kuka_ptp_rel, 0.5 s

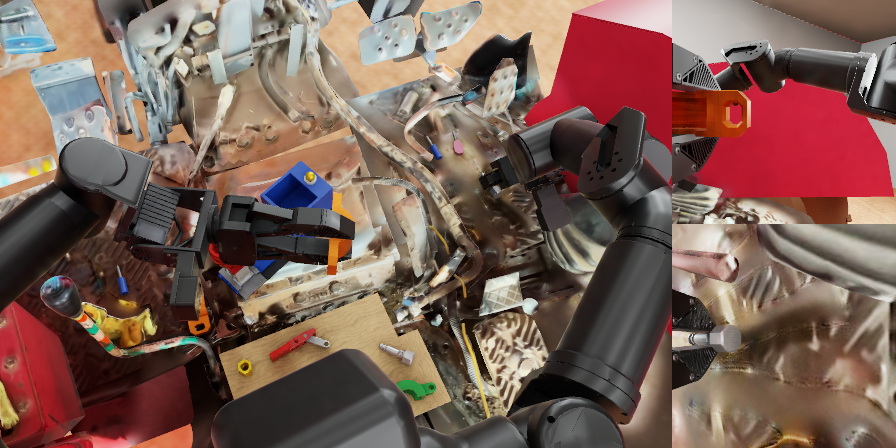R joints 78 -126 -29 -63 64 -24 -8, 496 -533 20, 36 0 -93, -4 100 -1, 12. L joints 75 159 62 -74 -5 -67 25, 323 -137 409, -44 -90 -4, -15 12 -98, 38. Camera 7 4 1167, 41 -16 -90, -38 -93 0

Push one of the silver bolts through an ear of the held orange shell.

R: PTP_REL {A1 -7.87, A2 3.40, A3 1.25, A4 -6.89, A5 3.82, A6 -2.96, A7 2.83}
R: GRIP(0.0)
L: GRIP(0.0)
